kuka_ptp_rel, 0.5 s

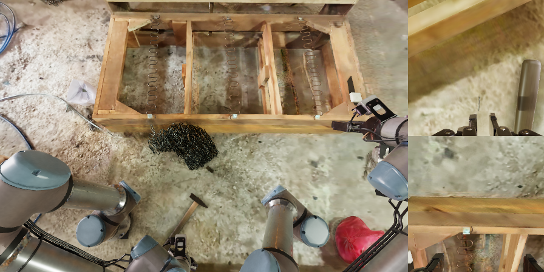R joints 45 -126 111 -94 -71 -41, 371 -490 412, 45 2 -89, 0 100 2, 88. L joints -39 -100 137 -126 -91 -100, -110 82 94, -1 0 -100, 47 88 0, 17. Camera 137 4 1044, 28 -1 -96, 0 -100 1

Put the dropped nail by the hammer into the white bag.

L: PTP_REL {A1 0.04, A2 0.20, A3 0.14, A4 -0.34, A5 0.01, A6 0.02}
L: GRIP(17.0)
